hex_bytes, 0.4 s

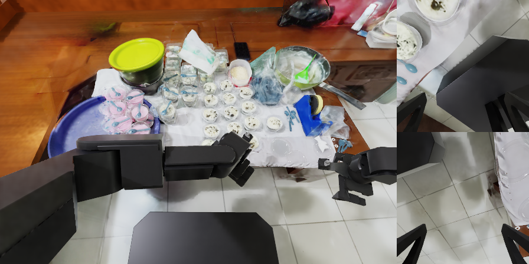R 444 569 144, -1 100 0, 31 1 95, 99. L 93 567 187, 0 100 0, 75 0 -66, 99. Base. Camera 675, 0 87 50, 100 0 0

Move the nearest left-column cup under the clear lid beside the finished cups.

80080080080080080002480080080080080080002C8F9849800
